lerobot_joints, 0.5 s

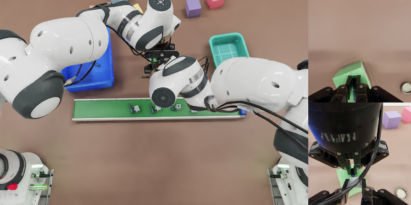R joints 86 32 -31 -117 -66 154 120, 422 -14 100, 70 1 -71, 2 -100 1, 23. L joints -57 43 9 -89 -5 133 -49, 474 -4 70, 4 1 -100, 3 -100 -1, 9. Camera -86 0 1038, 34 2 -94, 0 -100 -2
{"right_j1.pos": 86.0, "right_j2.pos": 31.5, "right_j3.pos": -30.8, "right_j4.pos": -116.8, "right_j5.pos": -65.7, "right_j6.pos": 153.7, "right_j7.pos": 120.3, "right_grip.pos": 27, "left_j1.pos": -56.8, "left_j2.pos": 42.6, "left_j3.pos": 8.6, "left_j4.pos": -88.5, "left_j5.pos": -4.7, "left_j6.pos": 132.7, "left_j7.pos": -48.9, "left_grip.pos": 11}

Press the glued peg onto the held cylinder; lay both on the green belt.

{"right_j1.pos": 85.1, "right_j2.pos": 34.5, "right_j3.pos": -30.7, "right_j4.pos": -114.2, "right_j5.pos": -65.6, "right_j6.pos": 155.1, "right_j7.pos": 120.7, "right_grip.pos": 0, "left_j1.pos": -56.8, "left_j2.pos": 43.2, "left_j3.pos": 8.6, "left_j4.pos": -88.3, "left_j5.pos": -4.6, "left_j6.pos": 133.2, "left_j7.pos": -48.8, "left_grip.pos": 0}
